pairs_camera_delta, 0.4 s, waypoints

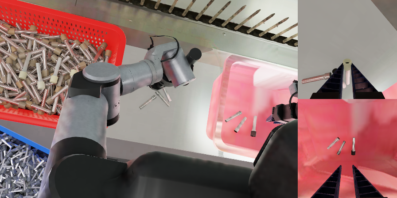R 438 78 908, -21 16 97, 96 24 17, 29. L 51 -60 1001, -11 10 99, 88 -44 15, 20. Camera 966, 21 -14 -97

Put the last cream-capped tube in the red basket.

R: position x=-79 y=-32 z=-74 rotation rx=+1.2 ry=-0.2 rz=-1.4 grip=+1 | L: position x=+4 y=-3 z=-25 rotation rx=+0.3 ry=+0.3 rz=-0.3 grip=-20
